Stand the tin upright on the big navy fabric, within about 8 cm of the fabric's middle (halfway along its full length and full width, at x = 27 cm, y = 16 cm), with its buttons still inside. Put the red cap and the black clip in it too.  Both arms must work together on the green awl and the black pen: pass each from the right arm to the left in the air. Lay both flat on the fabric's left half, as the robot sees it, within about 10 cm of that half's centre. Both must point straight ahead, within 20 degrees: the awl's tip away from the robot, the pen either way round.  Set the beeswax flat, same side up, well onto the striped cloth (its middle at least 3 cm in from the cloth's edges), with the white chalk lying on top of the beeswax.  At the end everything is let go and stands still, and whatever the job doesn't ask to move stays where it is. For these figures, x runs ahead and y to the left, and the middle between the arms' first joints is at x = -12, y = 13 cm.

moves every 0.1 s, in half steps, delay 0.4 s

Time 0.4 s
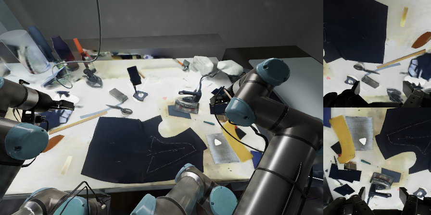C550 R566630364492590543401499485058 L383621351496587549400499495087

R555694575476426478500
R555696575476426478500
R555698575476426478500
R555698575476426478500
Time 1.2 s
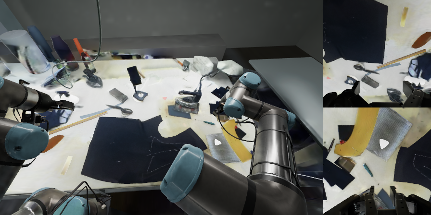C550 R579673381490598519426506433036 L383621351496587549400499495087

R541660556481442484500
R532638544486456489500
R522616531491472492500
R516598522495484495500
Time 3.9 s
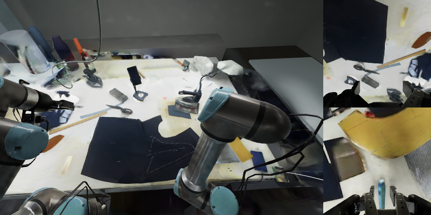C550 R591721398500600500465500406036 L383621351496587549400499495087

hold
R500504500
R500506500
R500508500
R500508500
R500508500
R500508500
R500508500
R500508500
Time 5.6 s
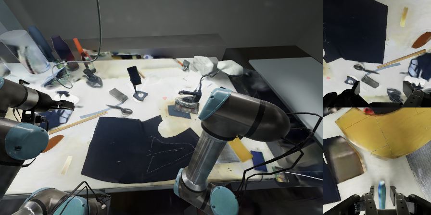C550 R591724398500600500465500406036 L383621351496587549400499495087

R500508500
R500508500
R500508500
R500508500
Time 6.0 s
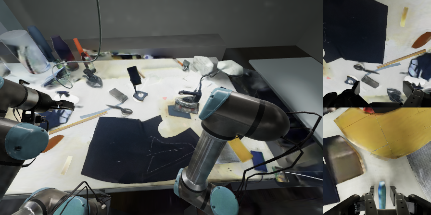C550 R591725398500600500465500406036 L383621351496587549400499495087

R500508500
R500508500
R500508500
R500500500
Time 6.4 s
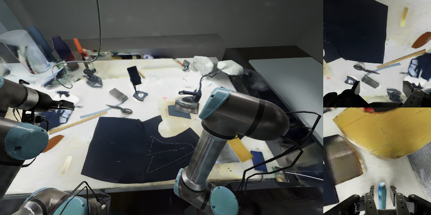C550 R591726398500600500465500406036 L383621351496587549400499495087

hold
R500498498
R498496498
R498494498
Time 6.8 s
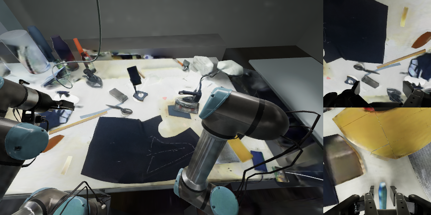C550 R591727398500600501465501406036 L383621351496587549400499495087

R498492500
R500492500
R500492502
R502494502
R500494502
R500496502500500500464
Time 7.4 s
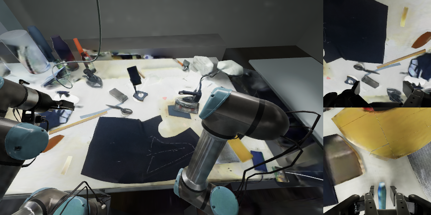C550 R591727397499600500465500406036 L383621351496587549400499495087

R500498502500500500464
R500500502500500500464
hold
R500500500500500500478
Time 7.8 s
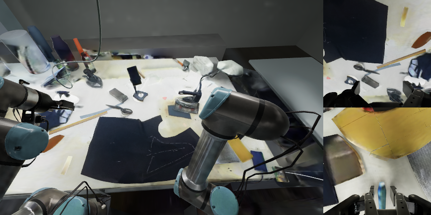C550 R591726397500600500465500406036 L383621351496587549400499495087

R500502500500500500482
R500502498500500500482
R500480498500500500482 L519510506497496497460
R498460498 L537522510491492494460
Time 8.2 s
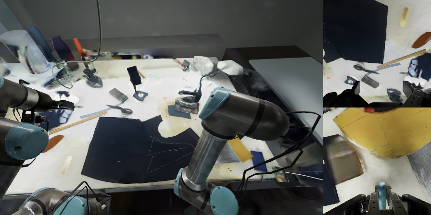C550 R591726398500600500465500406017 L383621351496587549400499495087

R477422493 L577544523482482488460
R455392490502502502490 L612564532475476484490
R406396480505504507490 L644580543468468479460
R363408471506506511490 L668594548462464476474
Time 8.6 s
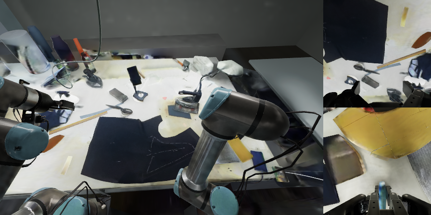C550 R591725398500600500465500406017 L384622351496587548400499494087

R328432461507506516490 L681600551460460475489
R307452454508508518490 L689606553459458473489
R296464452508508518490 L693608554457458472494
R290472451508508518490 L695608554457458472500
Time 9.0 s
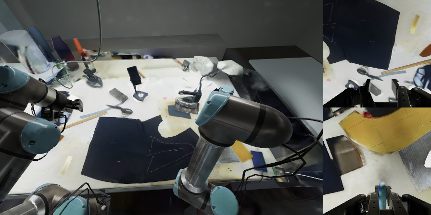C550 R584713396498600501464501407017 L398630355499593538402505483047

R288476450508508518490 L697608555457458472500
R286476450508508518490 L697608555457458472500
R292478451506508518490 L697608555457458472500
R299478453506508518490 L697608555457456472500
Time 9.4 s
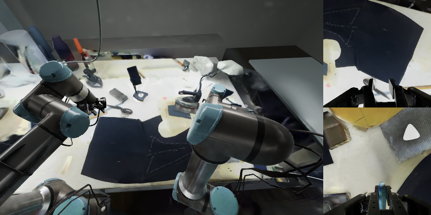C550 R561707391491599505461501408017 L421643362505598521407512465036

R331482459505508515490 L697608555457456472500
R358486465505506513490 L696608557457456472500
R405490475504504509490 L696608557457458470500
R440494485503502507490 L696608557457458470500
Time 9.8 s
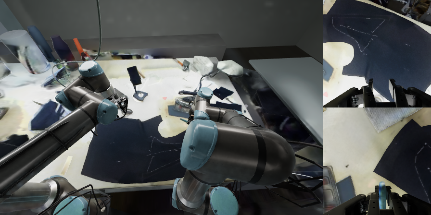C550 R538705386485599508458501409017 L441654368513599507415514449036

R467498491 L696606557457458470500
R485500495 L696606557457458470500
R492500498 L691604555457458472500
L687602554459460473500
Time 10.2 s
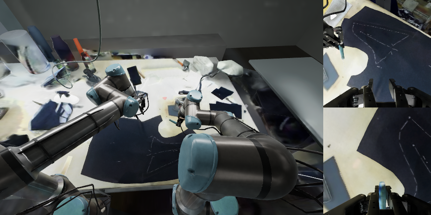C550 R520703382479597511455501411017 L468668375526596491429513430036

L658586546464466478500
L633572539471472482500
L591550526480482488500
L556530516488488491500
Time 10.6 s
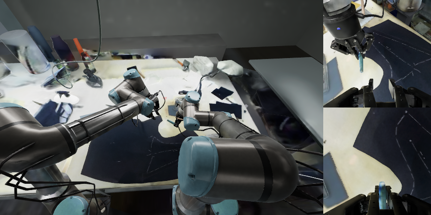C550 R518703382478597511455500411017 L488680381538590482442508419036

L531516509493494494500
L516508503
L508504502
L504502501
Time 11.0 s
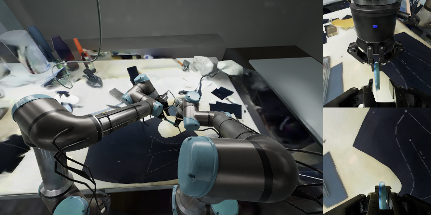C550 R518703382478597511455500411017 L506689386549584475454501411036

hold
hold
hold
hold
